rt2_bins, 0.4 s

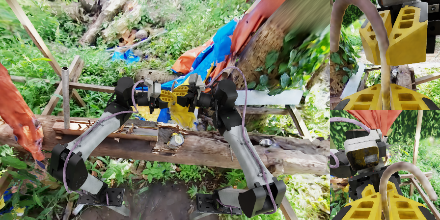R 304 -35 438, 24 97 0, 97 -24 0, 7. L 310 -26 395, 7 -100 1, -99 -8 -12, 8. Camera -135 -11 971, 56 1 -83, 6 -100 2

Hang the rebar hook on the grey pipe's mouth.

0 128 129 128 128 129 128 184 128 128 128 128 128 128 255
